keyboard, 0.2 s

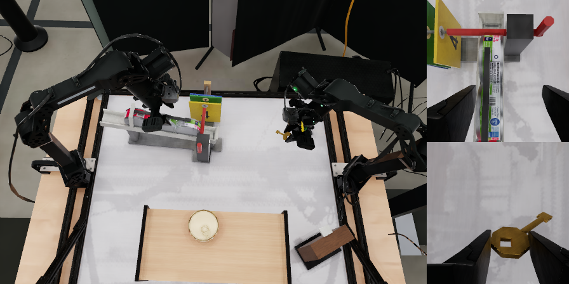R 257 919 427, -40 90 -16, -2 17 99, 30. L -118 810 443, 39 92 -4, -8 -1 -100, 54. Camera 1066, 1 92 40, 100 -1 0

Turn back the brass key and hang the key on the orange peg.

R> d12 r1 w2 k4 e5 l1 x30 L> x1
